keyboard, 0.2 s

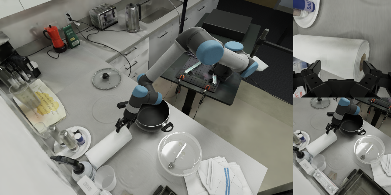R -146 947 485, -40 83 -39, 59 56 58, 85. Camera 1048, 0 79 61, 100 0 0

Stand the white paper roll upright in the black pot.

> a3 f5 s2
